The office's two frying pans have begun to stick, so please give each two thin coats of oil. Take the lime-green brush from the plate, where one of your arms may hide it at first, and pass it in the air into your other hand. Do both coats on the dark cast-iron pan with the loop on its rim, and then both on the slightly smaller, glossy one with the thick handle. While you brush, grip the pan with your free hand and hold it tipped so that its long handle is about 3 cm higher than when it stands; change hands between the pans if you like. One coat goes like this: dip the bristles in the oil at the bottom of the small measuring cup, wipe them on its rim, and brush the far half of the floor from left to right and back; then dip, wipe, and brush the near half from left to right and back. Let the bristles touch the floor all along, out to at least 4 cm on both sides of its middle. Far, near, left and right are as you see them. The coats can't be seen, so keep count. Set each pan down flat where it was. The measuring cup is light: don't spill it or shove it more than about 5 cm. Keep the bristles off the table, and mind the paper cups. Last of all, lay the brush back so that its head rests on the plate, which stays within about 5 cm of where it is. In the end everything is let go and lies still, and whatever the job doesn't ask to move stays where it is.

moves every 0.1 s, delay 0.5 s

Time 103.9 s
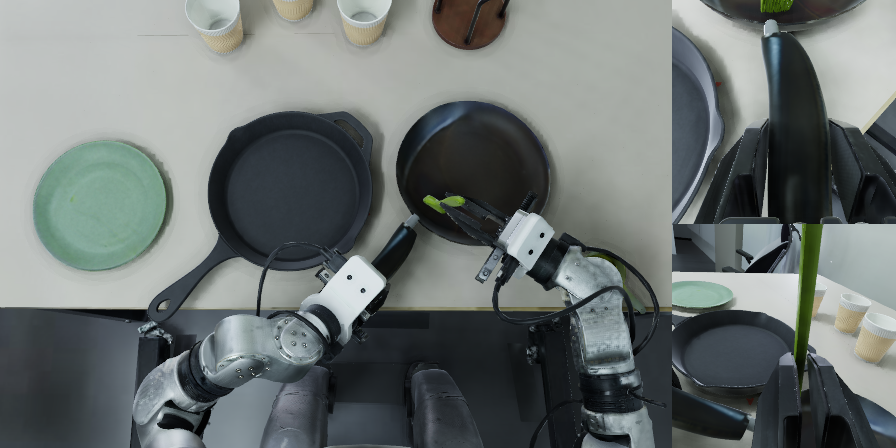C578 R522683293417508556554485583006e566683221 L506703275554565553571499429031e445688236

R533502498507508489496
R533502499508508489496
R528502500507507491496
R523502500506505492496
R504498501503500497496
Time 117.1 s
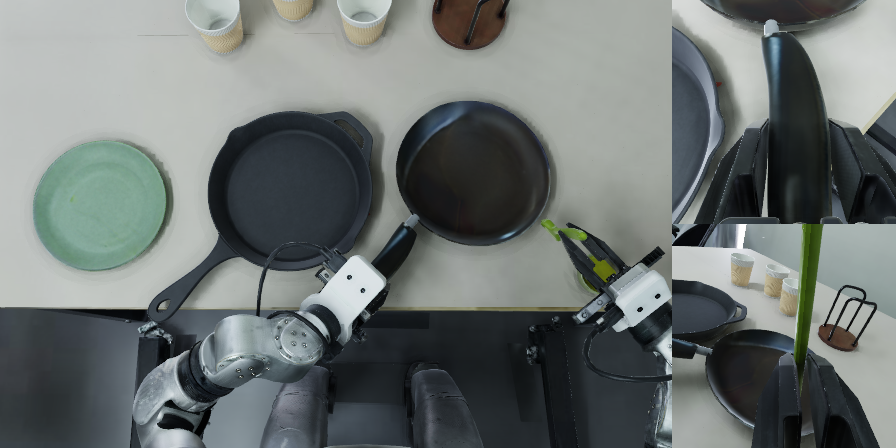C578 R557677282441512580577477560006e571679201 L506703275554565554571499429031e445688236

R514500492
R511500494
R509500495500501501496
R508500495
R507500495500501500496
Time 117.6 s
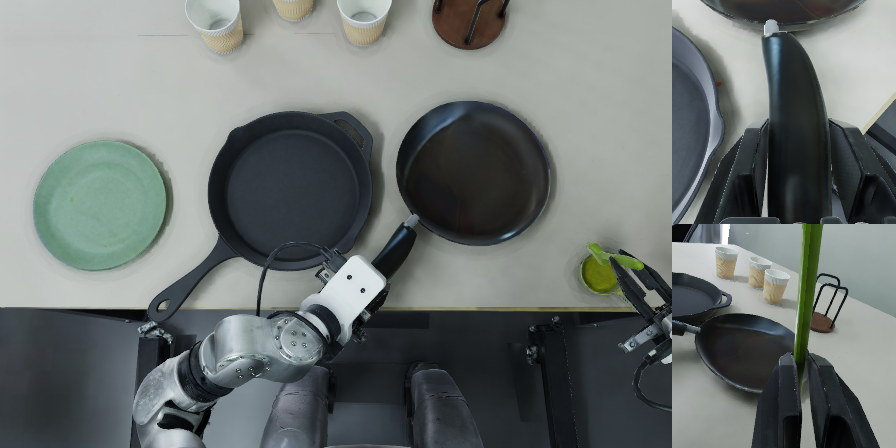C578 R568677276447511584581478555006e570678197 L506703275554565554571499429031e445688236

R507500496
R507500496500501500496
R505500497
R502499499
hold
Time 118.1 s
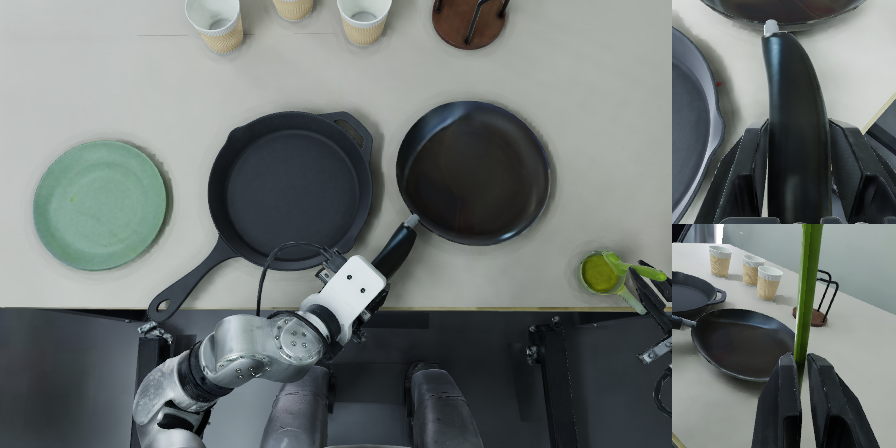C578 R572677273448511585582479553006e570678196 L506703275554565554571499429031e445688236

hold
hold
R500509500
R500518499
R499529499
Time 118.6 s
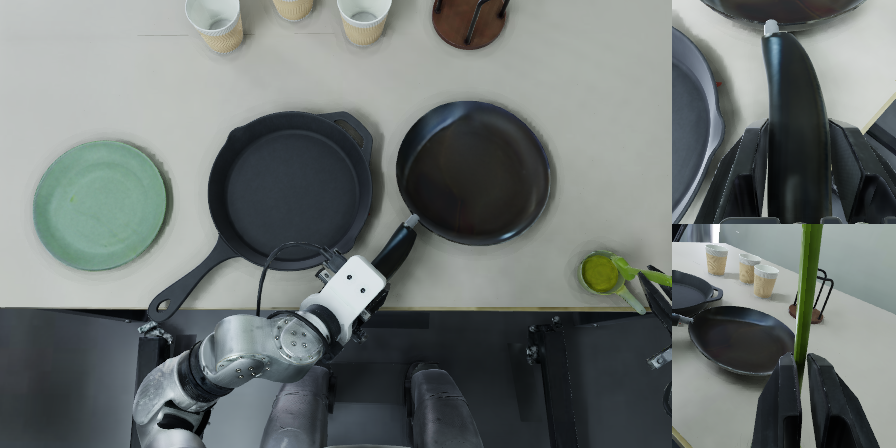C578 R574677272449511585583479552006e570678196 L506703275554565554571499429031e445688236

R499534499
R496526498
R493517497
R491509495
R490505495
R490499496
R489495496
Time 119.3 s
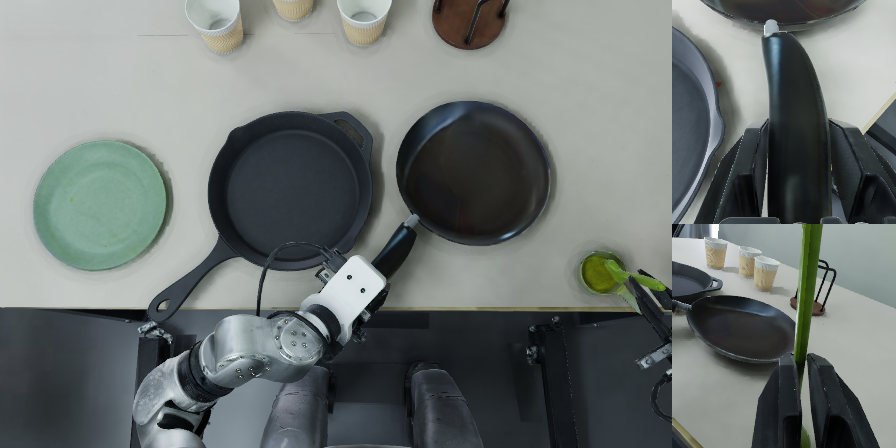C578 R574686272449510586583479551006e567681197 L506703275554565554571499429031e445688236

R490493496
R491491495
R491491495
R491492495
R491493496
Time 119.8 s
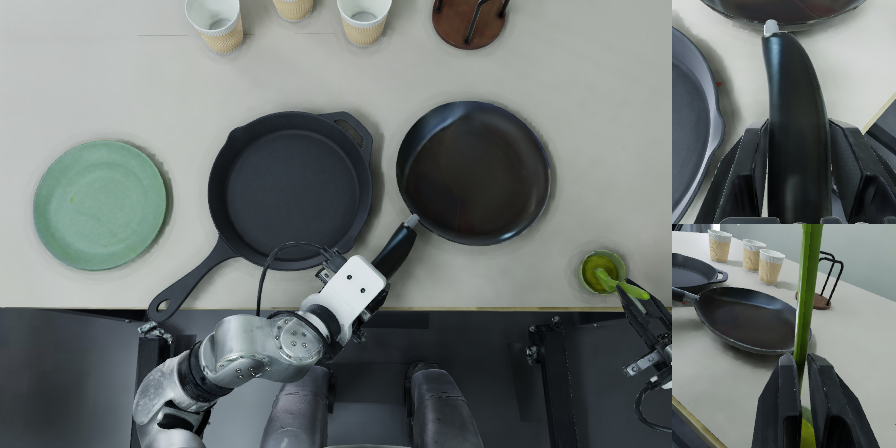C578 R571688270449511585582478552006e566682194 L506703275554565554571499429031e445688236

R492494496
R494494497
R495494497
R496493498
R496492498
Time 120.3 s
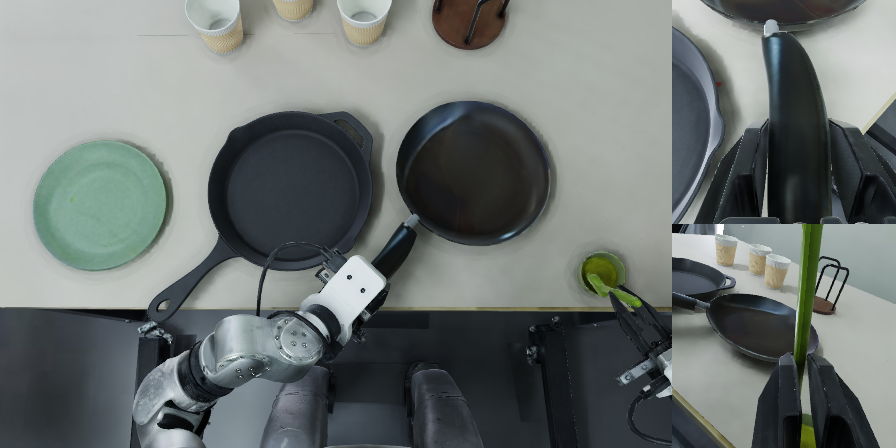C578 R568684268449511585582478552006e565680191 L506703275554565554571499429031e445688236

R494485501
R492479503500499500496
R480481510500495501496
R470487516499492502496
R472494514499492502496
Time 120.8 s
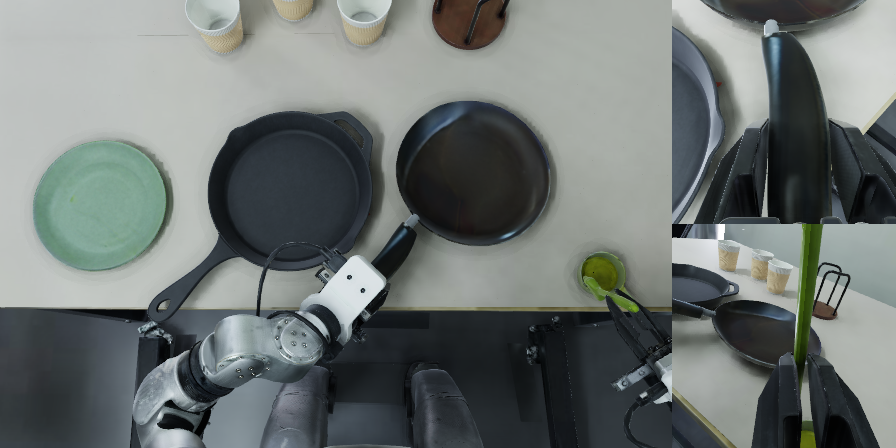C578 R567681266449511585583478552006e565679189 L506703275554565554571499429031e445688236

R470500514498492502496
R467502516499491502496
R464502518499490502496
R463504518498490501496
R463505519497490501496
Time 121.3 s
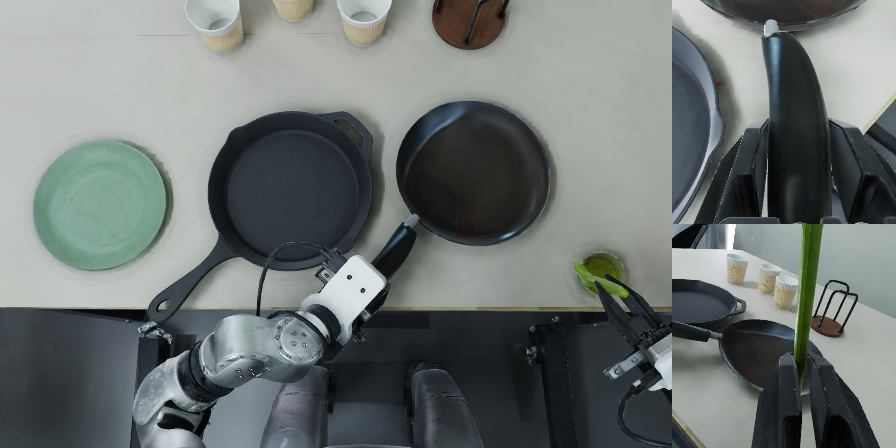C578 R559674271443510581579478558006e568677191 L506703275554565554571499429031e445688236

R463505518498490500496
R464505518498490500496
R464506519497490500496
R466506519497491501496
R479507512497494500496
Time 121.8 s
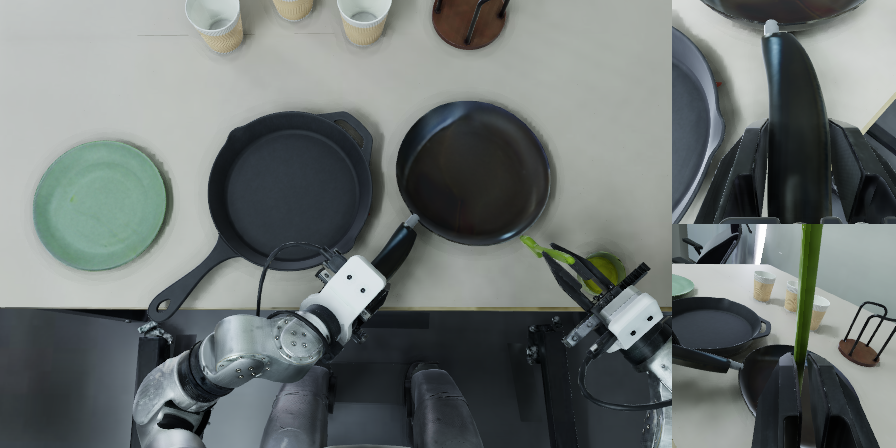C578 R544673279432508573570480568006e570679201 L506703275554565554571499429031e445688236

R482508510498495500496
R482507510499495500496
R481505511500494500496
R483506508499495500496
R486504507500495500496
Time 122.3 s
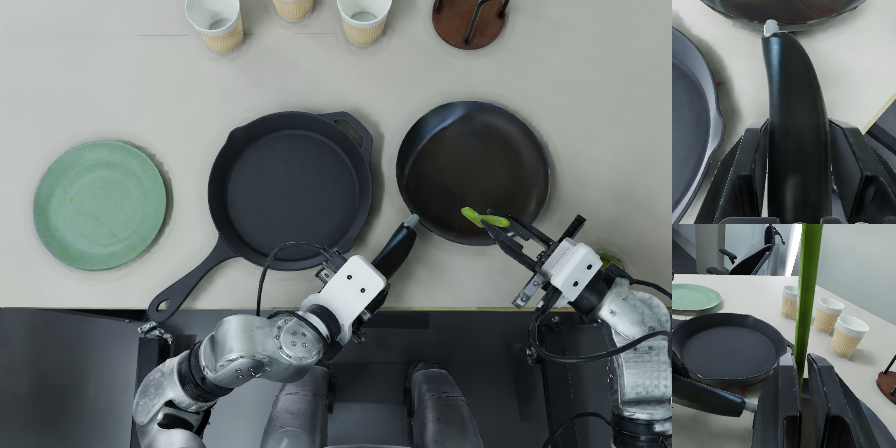C578 R530673287422507562560482578006e570681214 L506703275554565554571499429031e445688236

R487503505500496500496
R491501504
R493503502500497500496
R494505502501497500496
R494506503501496501496
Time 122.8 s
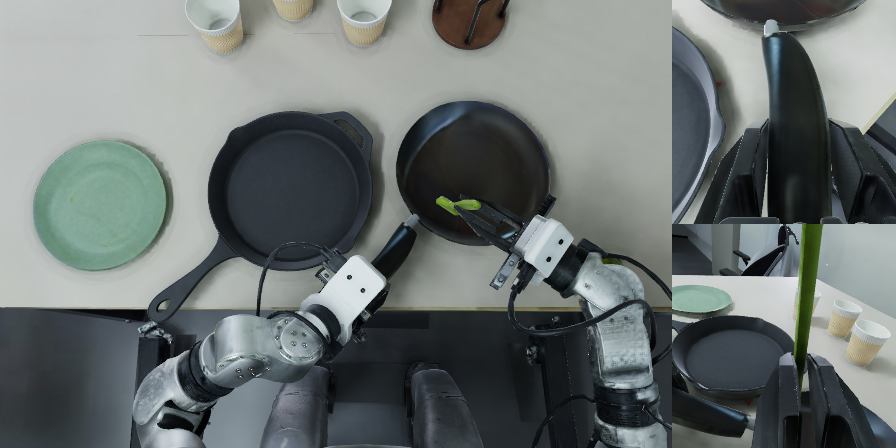C578 R524675291418508557555483582006e568682220 L506703275554565554571499429031e445688236

R493506503501496500496
R494503502501497500496
R495501501
R495499500
R495498500
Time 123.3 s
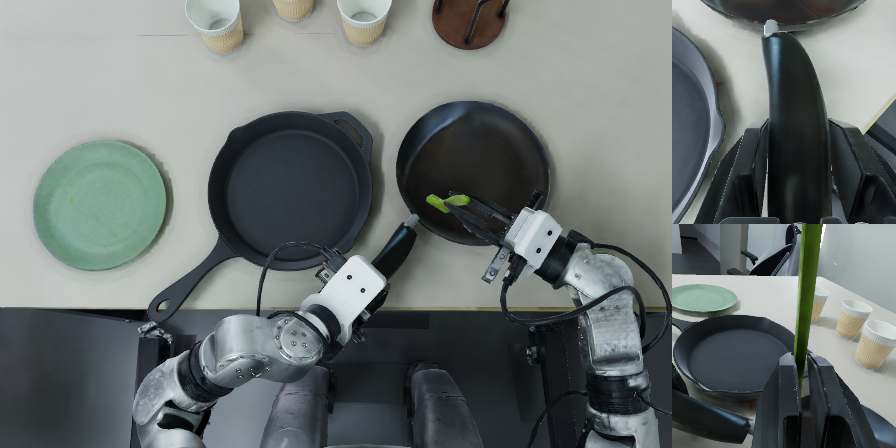C578 R522678292416508554552485584006e567683222 L506703275554565554571499429031e445688236

R495497500
R495498500
R496498500
R498498500
R499498500
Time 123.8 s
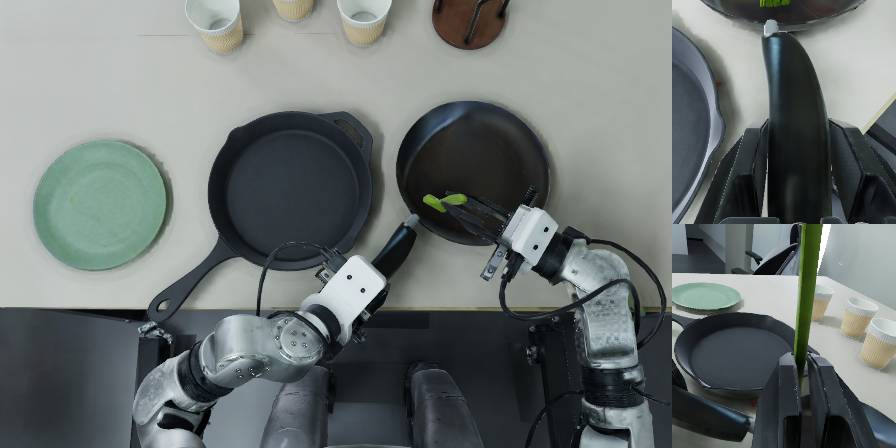C578 R522679293415508553551485585006e566683223 L506703275554565554571499429031e445688236

hold
hold
hold
R500507500
R500515500
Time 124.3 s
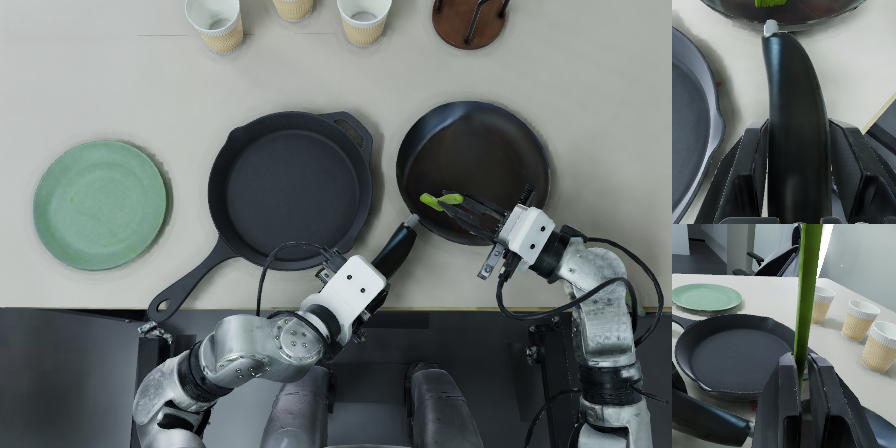C578 R521679293415508552550484585006e565684223 L506703275554565554571499429031e445688236

R501521501
R502524500
R510518499500503498496
R518512498501505496496
R529509498503508492496
R536507498505510490496
R539507498506510489496
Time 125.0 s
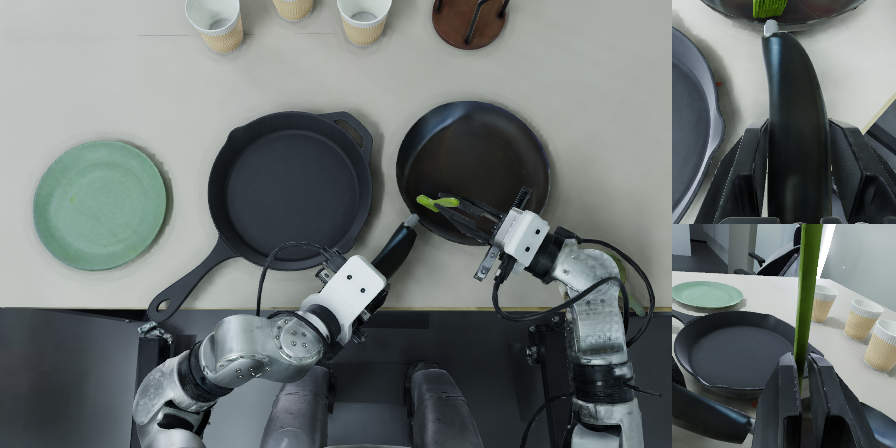C578 R520683293414507551550483585006e564685222 L506703275554565554571499429031e445688236

R540506499506510489496
R536506500505509491496
R531506500504508492496
R511503500501503498496
R494500500498499502496
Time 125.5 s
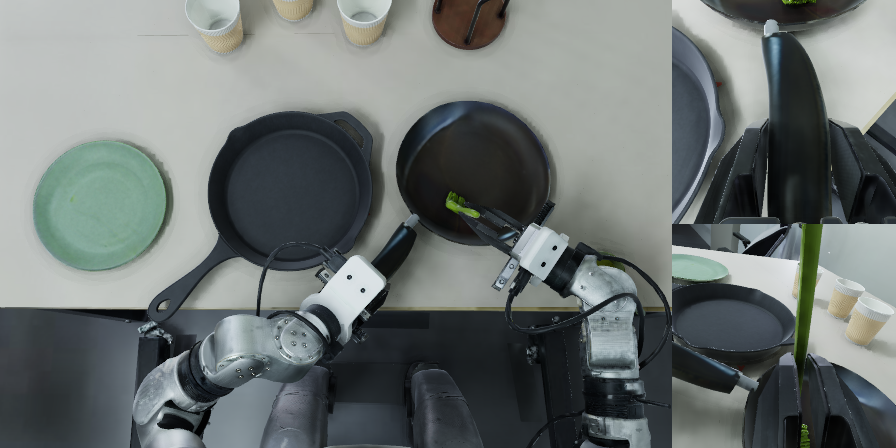C578 R531688291421513560556474579006e566684218 L506703275554565554571499429031e445688236

R477497501495495507496
R467495501493492510496
R463495502493491511496
R463496502492491511496
R468498501493492509496
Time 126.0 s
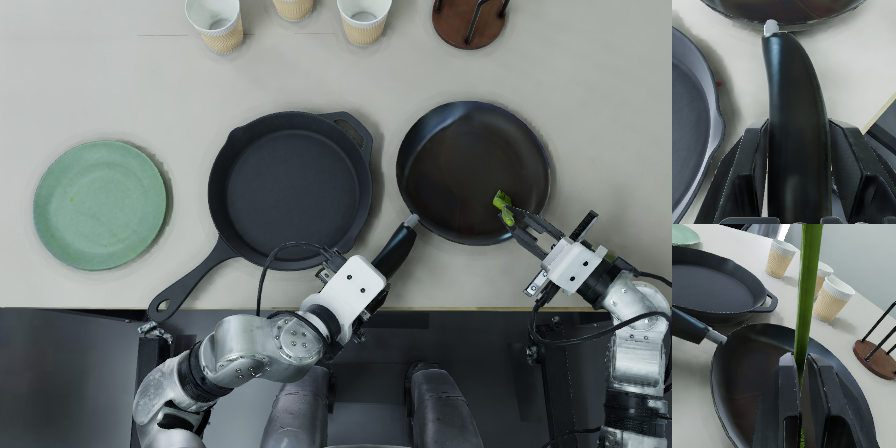C578 R540689291427515566558465573006e567684216 L506703275554565554571499429031e445688236

R473499501494494508496
R484500499496497504496
R492499498498499501496
R496496496501500498496 L500504499502500499490
R496494495503501496496 L500507499503500498490
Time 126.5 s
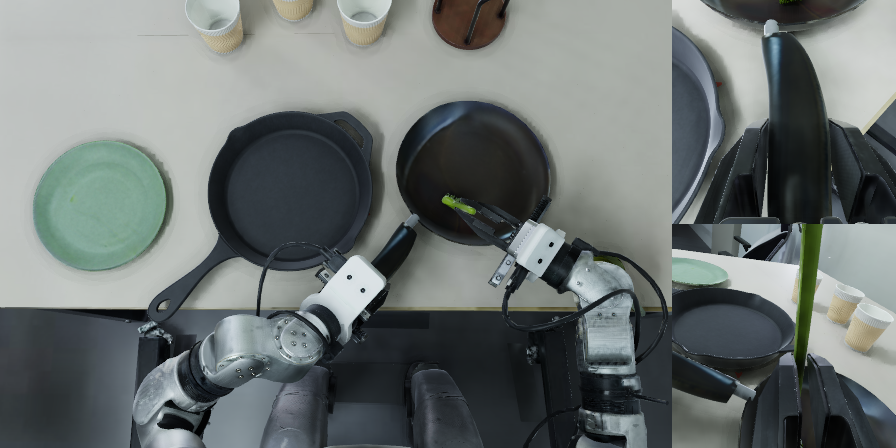C578 R524686293417509555552479583006e564685220 L506703275554565554571499429031e445688236

R494492493506502494496 L499510499504500497490e488500487
R493490491507503493496 L499511499505500497490
R492489490508503492496 L499511499505500497490
R492488490509503491496 L500511499505500497490
R492489492509503491496 L499508499504500498490
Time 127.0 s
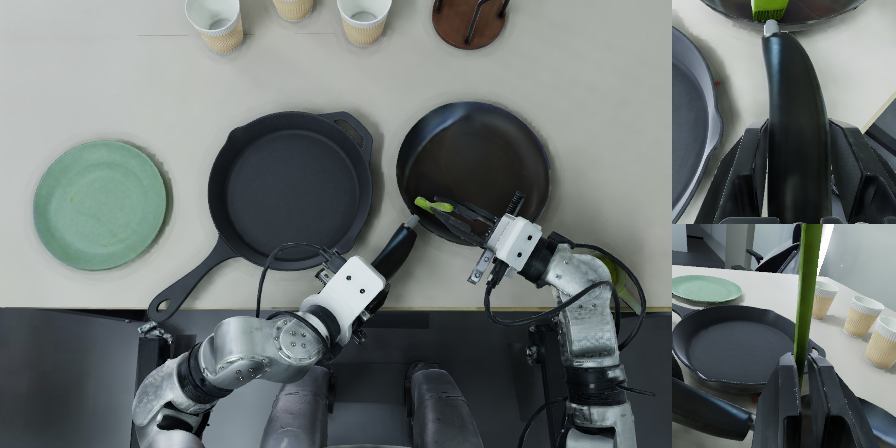C578 R519683292415507553550479584006e563686222 L506704274555563554571499429031e444688234

R491490492509503491496 L500506500503500499490
R491493494508503491496 L500503500
R491496496508503491496
R491499500508504492496 L499501500500500500526
R490501503509504491496 L499500500500500500526
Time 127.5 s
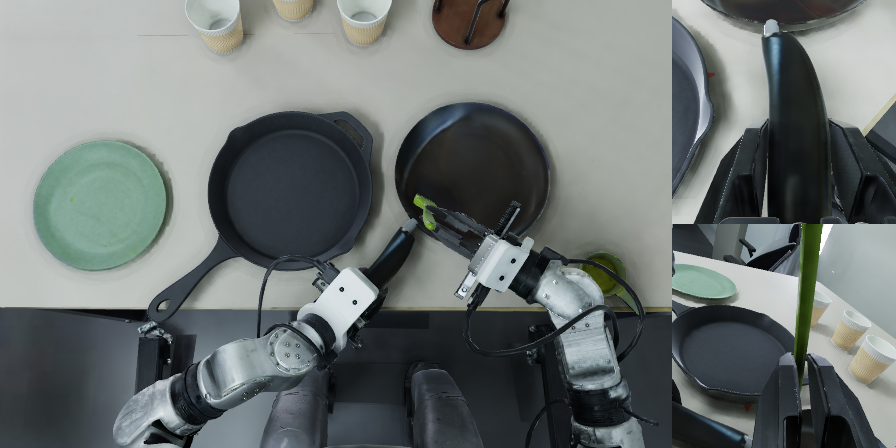C578 R515678288418509557550462578006e565685219 L505709274558558558571499429031e440689229

R490504507509503491496 L499501499500500500521
R489506509509503491496 L498502499
R489508511509504492496 L497493499500500500496
R490509512508504492496 L497484499
R491509511507503492496 L492473500500499499492
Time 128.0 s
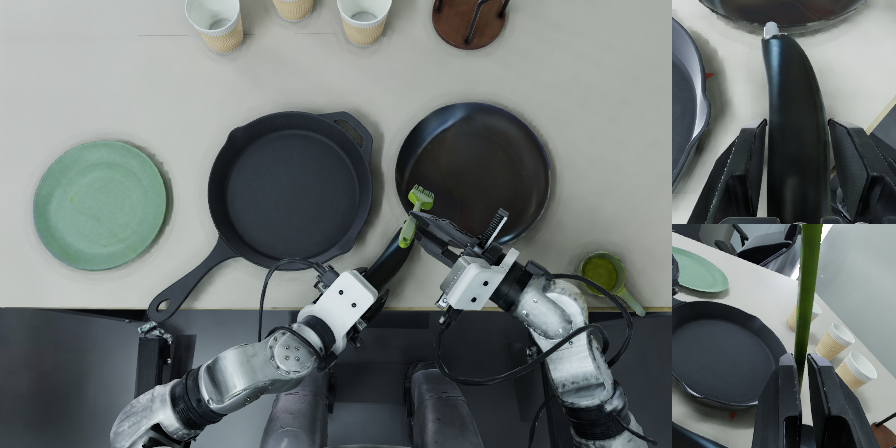C578 R511674287422511561547446570006e566684219 L506709274559556558571499429053e440689228

R492509510507503493496 L487466502501498498494
R494509509506503494496 L485465502501498497500
R494508509506503494496 L480468507502498495495
R494508509505503494496 L476472511503497494495
R494508509506503495496 L472472516505496493500
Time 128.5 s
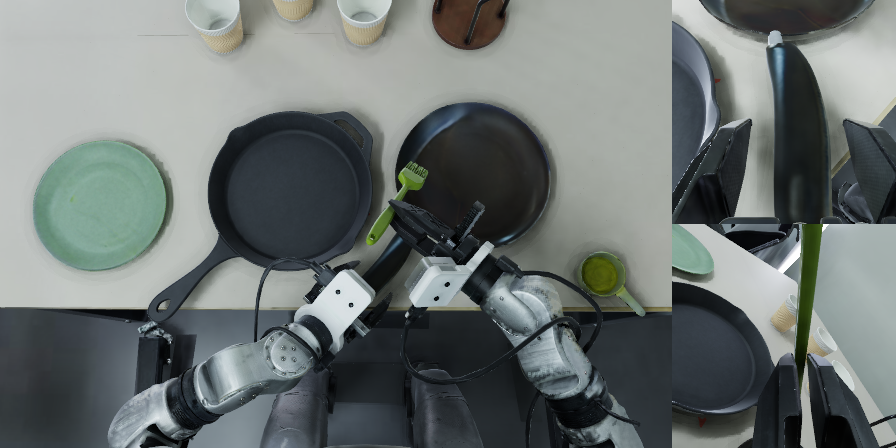C578 R505676291425511565542431559006e564685223 L504704274559555559571500430050e438687228

R497506507504502496496 L482479511504497494500
R496506507504502496496 L480482514504496493495
R495506508505502495496 L475483517505496492495
R494507510506503495496 L467481522506494492500
R497506507504502496496 L476484518506495495500
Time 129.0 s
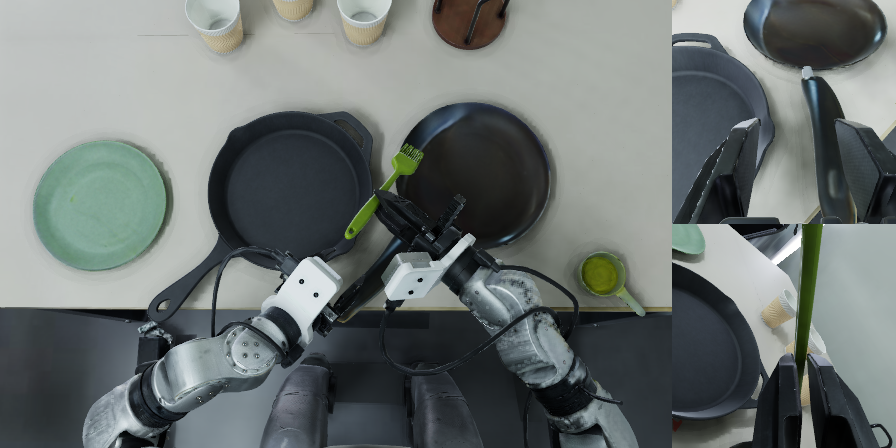C578 R502678294428511569537422551006e562685226 L494691278559549564574499433042e433682228

R495507509505502495496 L481486515505496496500
R493508512507503494496 L482489513504496496500
R492510515509504492496 L484492510502496497500
R492511515509503491496 L491495507502498498500
R495508510506502494496 L495498504
